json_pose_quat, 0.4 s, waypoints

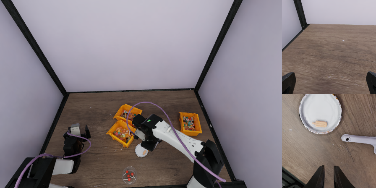R 222 -109 123, 0 -7 -100, 86 -52 3, 11. L 361 331 97, 95 21 -23, 20 -98 -5, 87. Camera -55 -30 873, 66 -5 -75, -5 -100 1
{"right": {"position": [0.222, -0.109, 0.123], "rotation": [0.028, 0.871, 0.491, -0.016], "gripper": 0.011}, "left": {"position": [0.361, 0.331, 0.097], "rotation": [0.082, -0.782, -0.064, -0.614], "gripper": 0.087}}

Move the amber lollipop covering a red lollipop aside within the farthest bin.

{"right": {"position": [0.322, -0.251, 0.129], "rotation": [0.094, 0.905, 0.411, -0.051]}, "left": {"rotation": [0.083, -0.782, -0.064, -0.614], "gripper": 0.088}}
